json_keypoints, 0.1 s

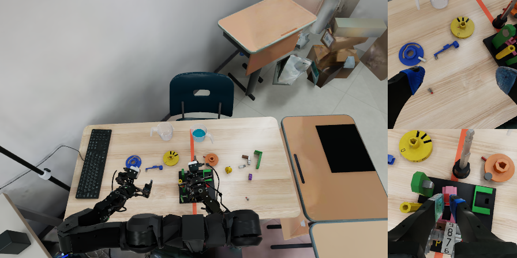R 301 -1 124, 68 14 -72, 21 -98 0, 6. L 265 233 200, 67 -32 -67, -43 -90 0, 91. Camera -87 -10 1242, 50 0 -87, -3 -100 -2
{"right": {"points": [219.9, -18.3, 210.7, 298.6, 11.7, 124.1, 304.0, -14.1, 124.2]}, "left": {"points": [184.2, 272.2, 280.0, 240.6, 183.3, 200.0, 288.8, 283.1, 200.0]}}

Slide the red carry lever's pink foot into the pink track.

{"right": {"points": [217.6, -13.2, 208.6, 296.3, 13.8, 121.5, 300.3, -5.8, 121.3]}, "left": {"points": [184.1, 272.2, 280.0, 240.3, 183.0, 200.1, 288.9, 283.5, 200.0]}}
